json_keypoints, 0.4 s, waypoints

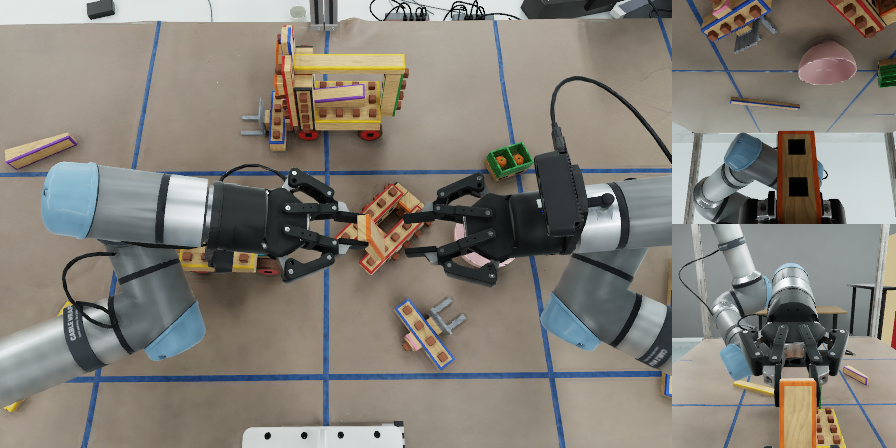R 360 -121 295, 1 96 -29, 100 -2 0, 42. L 361 -50 309, -1 -95 -31, 100 -1 0, 31. Camera 186 -21 805, 35 -1 -94, -2 -100 0
{"right": {"points": [358.0, -235.7, 330.0, 328.8, -120.4, 295.4, 390.4, -121.3, 295.1]}, "left": {"points": [362.1, 64.4, 346.5, 386.2, -49.9, 309.0, 335.0, -49.2, 308.7]}}

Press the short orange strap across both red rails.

{"right": {"points": [358.5, -193.4, 316.2, 329.6, -78.1, 281.5, 390.6, -79.0, 281.2]}, "left": {"points": [362.1, 64.5, 346.4, 370.7, -49.6, 308.9, 350.4, -49.3, 308.8]}}
